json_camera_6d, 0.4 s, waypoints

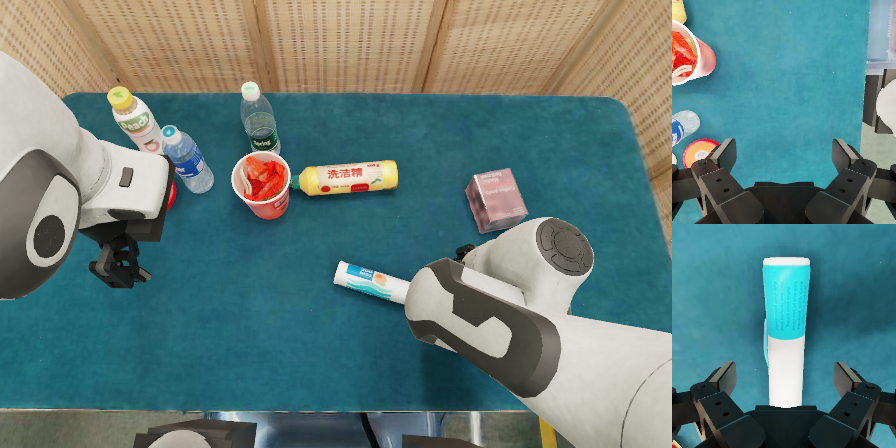R 194 126 780, -17 31 94, -30 89 -35, 85. L -254 26 595, 3 39 92, -4 92 -39, 85. Camera 861, 0 -37 -93
{"right": {"position": [0.194, 0.126, 0.780], "rotation": [0.938, 0.342, 0.052, -0.304, 0.887, -0.348], "gripper": 0.085}, "left": {"position": [-0.254, 0.026, 0.595], "rotation": [0.999, 0.025, -0.044, -0.040, 0.920, -0.389], "gripper": 0.085}}

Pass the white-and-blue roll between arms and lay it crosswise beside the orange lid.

{"right": {"position": [0.186, 0.144, 0.833], "rotation": [0.935, 0.351, 0.049, -0.314, 0.886, -0.340], "gripper": 0.085}, "left": {"position": [-0.254, 0.026, 0.595], "rotation": [0.999, 0.025, -0.044, -0.040, 0.920, -0.389], "gripper": 0.085}}
